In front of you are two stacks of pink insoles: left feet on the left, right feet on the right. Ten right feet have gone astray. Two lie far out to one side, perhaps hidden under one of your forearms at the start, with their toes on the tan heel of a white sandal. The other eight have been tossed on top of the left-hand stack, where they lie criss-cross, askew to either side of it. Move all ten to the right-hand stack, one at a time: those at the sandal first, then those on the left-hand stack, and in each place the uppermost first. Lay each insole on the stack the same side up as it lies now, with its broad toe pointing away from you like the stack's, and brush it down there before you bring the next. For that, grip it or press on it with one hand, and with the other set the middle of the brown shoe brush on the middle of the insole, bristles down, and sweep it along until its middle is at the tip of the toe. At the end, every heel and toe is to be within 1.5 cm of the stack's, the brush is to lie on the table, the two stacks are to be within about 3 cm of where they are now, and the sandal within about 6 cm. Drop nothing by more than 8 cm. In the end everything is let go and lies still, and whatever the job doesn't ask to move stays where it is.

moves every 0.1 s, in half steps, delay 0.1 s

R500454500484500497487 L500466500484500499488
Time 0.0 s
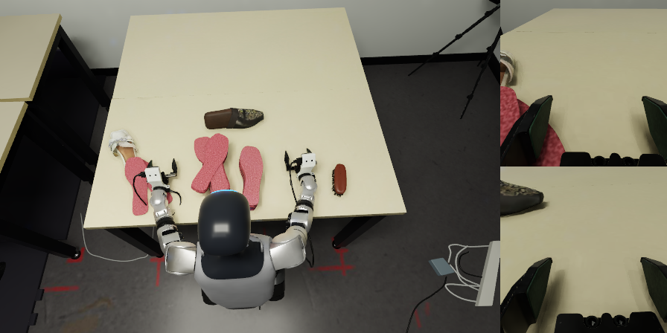C563 R544752398486513598599505513082e539727314 L410750387493507599600498507082e431735301

R500406500468500495487 L500432500468500497488
R509394480470500495492 L495428484472500499493
R524414463480504497500 L487436471488500499500
R543454442484510499500 L478464459494498498500
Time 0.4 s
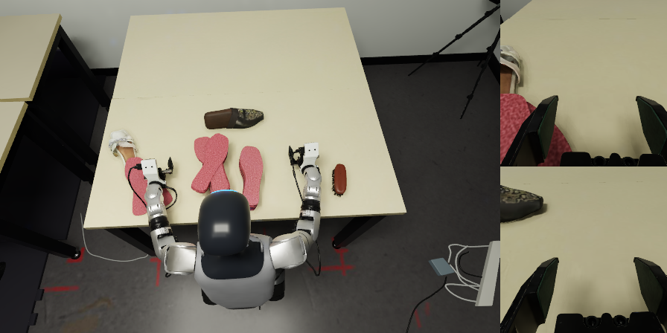C563 R546741395487531594599504512069e544728308 L409745384493527596600499508071e428735297

R536462464494510498500 L477462475
R538460466496508498500 L477460475504498500500
R548460458494510498500 L471464469502496502500
R561454443490512498500 L466460458500496502500
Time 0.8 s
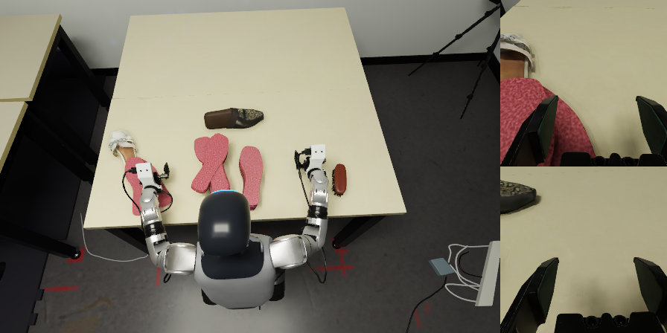C563 R551737388491536593600504508069e548728303 L406744379492531595600499509071e426735293

R561464439490514498500 L468468459500496500500
R561478437488514497500 L468478459500498500500
R563488437488514497500 L468486459500498502500
R565488437488514497500 L466486458500498502500
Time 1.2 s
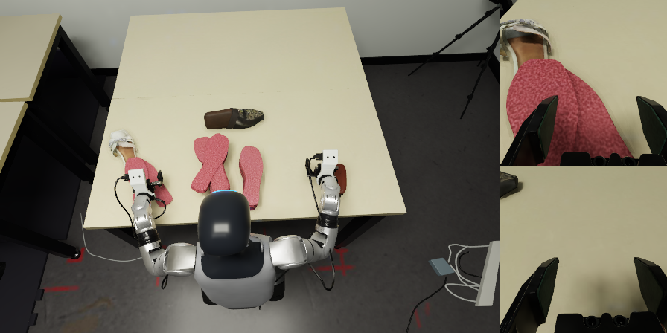C563 R560734378498545589600503500069e553726297 L401744370490536593599499511071e423734287

R565490437490514498500 L466486458500496502500
R561490441490514498500 L468484463502496502500
R546488460494510498500 L475480477
R540488466496508498500 L477478481504498504500
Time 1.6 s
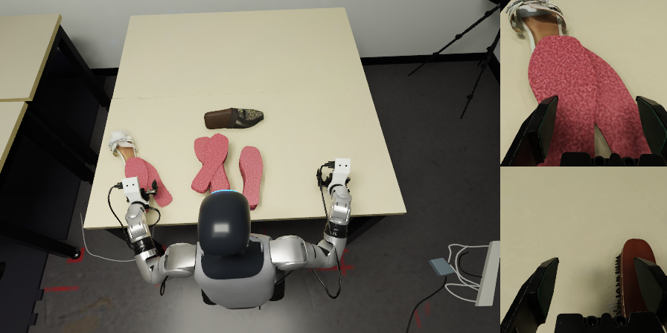C563 R569735367504553585600503493069e556724291 L397747362489541590599498513071e422733281

R537490468496508498500 L479478483
R537490468496508498500 L479480483504498504500
R533488475498508498500 L483480487
R529488479498506498500 L484478491506498502500
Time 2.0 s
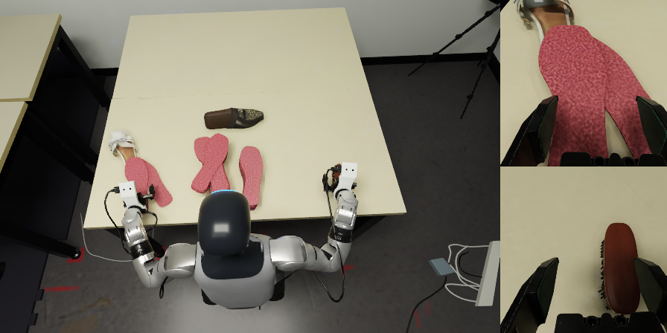C563 R574736362507557582599503490069e558722288 L395748359488543589599499514071e421732278

R527490481500506498500 L484478491506498504500
R527490483500506496500 L484478493506500504500
R525490483500506498500 L484478493506500504500
R525490485500506498500 L484478495506500504500
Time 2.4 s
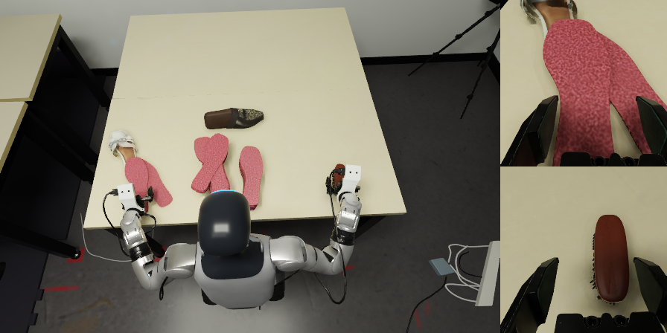C563 R576736359508558581599503488069e559722286 L394749356488544589599498514071e421732277

R525490485500506496500 L484480493506498504500
R521490489 L486478497506498504500
R516488493 L488476499506498504500
R514486497 L490476504506498502500
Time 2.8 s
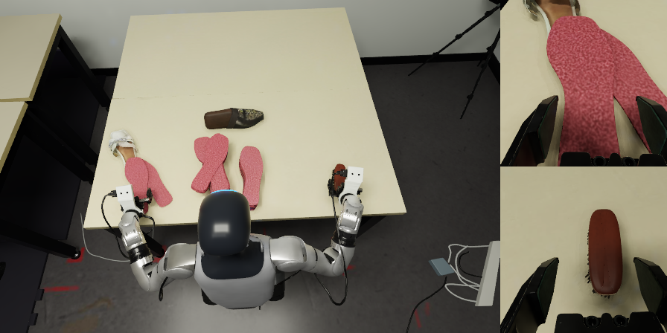C563 R578736357509559580599503487069e559721285 L393749355488545588599499514071e421732276

R514488497 L490476504508500504500
R514488497 L490476504508500504500
R514488497 L490474504508498504500
R510490496 L492484502
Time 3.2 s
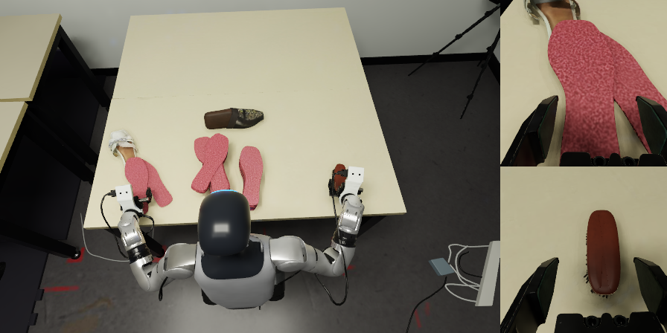C563 R578735357510559580599502486069e559721285 L392748355488544589599499514071e421731276

R506494498 L496488502
R504496500 L498494502
L500496502
hold
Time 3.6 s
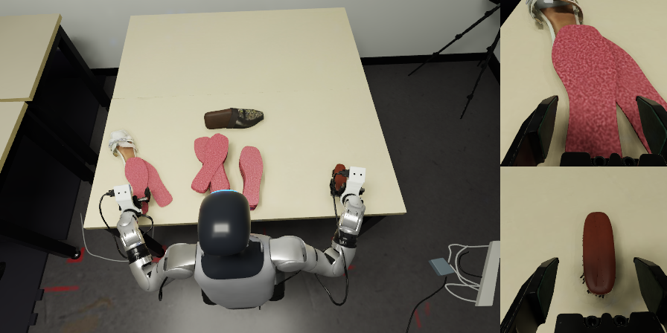C563 R579735357511558581599501486069e559721285 L392746355487543589599499515071e421731276

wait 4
R507522516500498502500 L496516498
R511540531 L494530498
R512550537498496500500 L492540496
R507534522 L496534496
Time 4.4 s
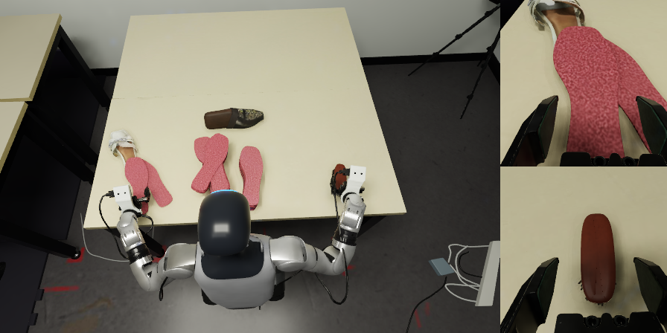C563 R580738360510558581599502486069e559721286 L391748356487541590599499515071e421732276

R504534508 L500526498
R500530504 L502526498
R498532504 L502526498
R498530502 L500524498
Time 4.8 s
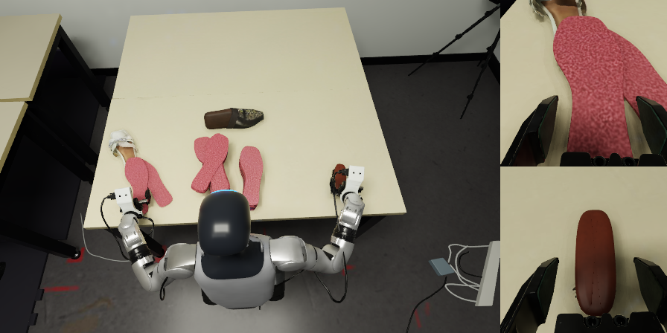C563 R581744362509558581599502487069e558722287 L391751355487541590599499515071e422732276

R498524500 L502522498498502500500
R496522500 L502520498
R496522500 L502520498
R496522500 L502518498
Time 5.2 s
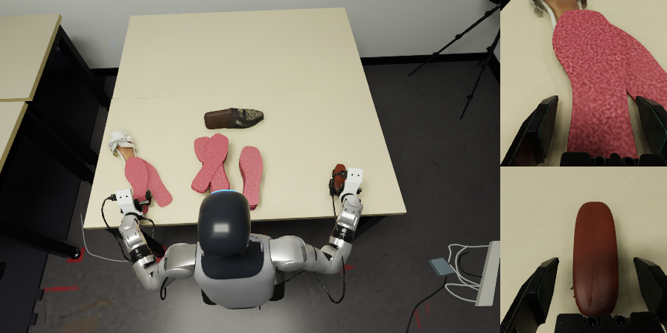C563 R582747362509558581599502487069e557723287 L390754355487541590599499515071e422733276

R498520500 L504520498
R496514500 L504516498
R496508500 L504512498
R496504500 L504510498
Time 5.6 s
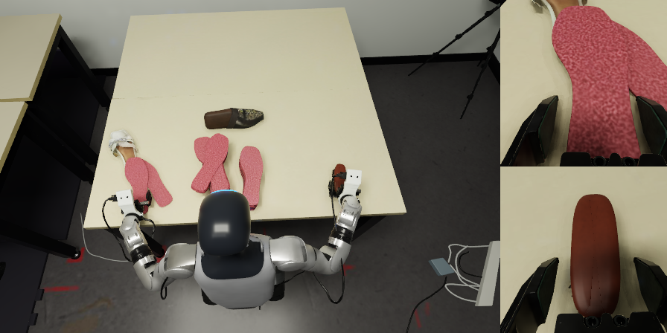C563 R582750362510558581599501487069e557724287 L390755355487541590599499515071e423733277

R496504500 L504508500
R496504500 L504510500
R496504500 L504510498
R496504500 L502508498
L502506498
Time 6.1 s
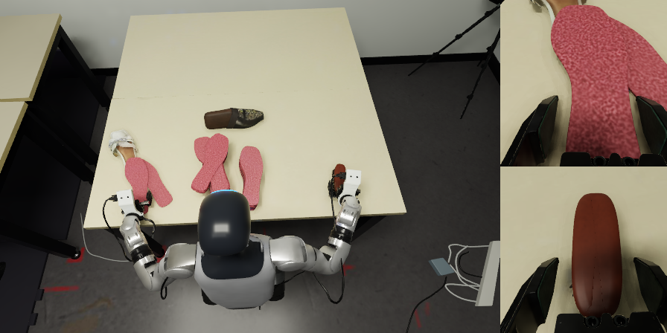C563 R581750362509558581599502487069e557724287 L391755355487541590599499515071e423733277

L502506498
L502504498
L502504498
L502504498
L500504498
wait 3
L500502498498502500493
L500502498500500500493
hold
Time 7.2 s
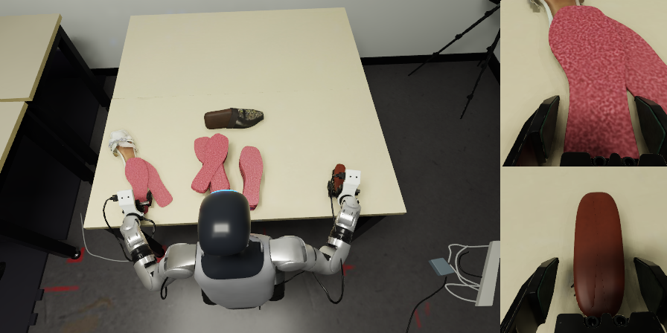C563 R581750362509558581599502488069e557724287 L391756356489541590599499513065e423733277

L496502498
L496502498
L496502498
hold
hold
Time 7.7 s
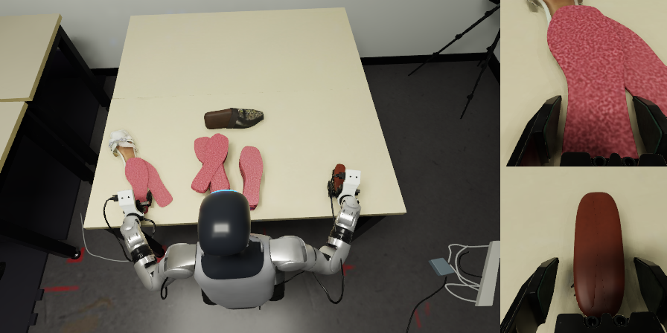C563 R581750362509558581599502488069e557724287 L391756355488542590599499514065e423733277

L502492504
L502492504
L502492504
L502494504
L502494504
L502494504
L502494504
L500496502
L500496502
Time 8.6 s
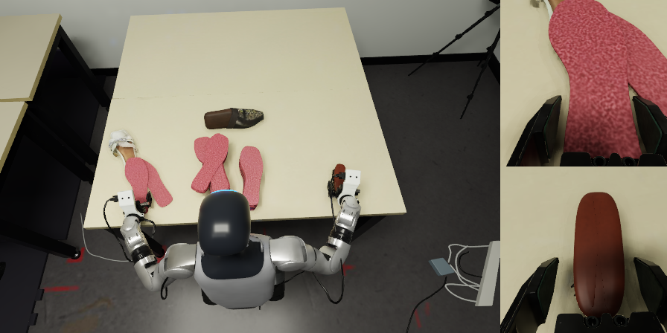C563 R581750362509558581599502488069e557724287 L391757355488542590599499514065e423733276

hold
hold
hold
R500500500500500500460 L500500500498500500480
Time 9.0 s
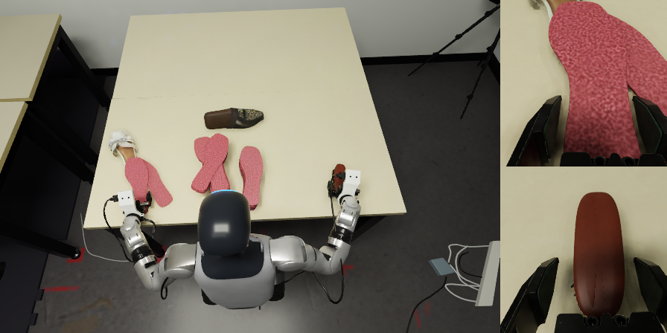C563 R581750362509558581599502488069e557724287 L391756355488542590599499514065e423733276

R500500500500500500460 L500500500498500500480
R500500500500500500460 L498500500500500500488
R500500500500500500460 L498500500500500500489
R500500500500500500460 L498500500500500500489
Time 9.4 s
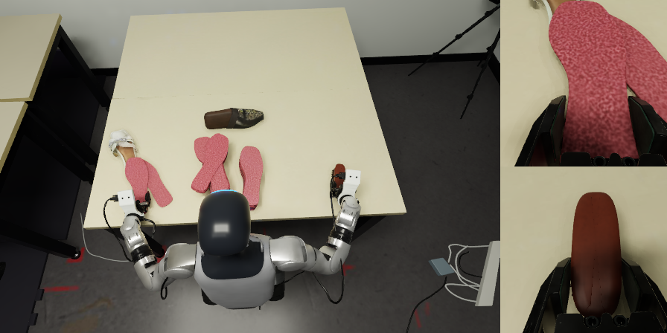C563 R581750362509558581599502488043e557724287 L391756355488542590599499514056e423733277

R500500500500500500460
R500452500 L498466500
R500404500 L500430500
R488398505502492500490 L520414511504502500490
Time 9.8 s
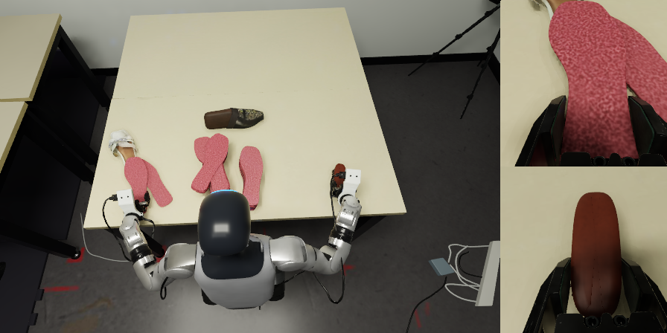C563 R581747362509559580599501488043e558723287 L391753355487543590599500514056e422733277

R473426511502484502490 L539424518506502500490
R463452514502478504490 L551436524506500500490
R461452516502476502490 L561442523506502500490
R459454516502474502490 L569454517504504500490
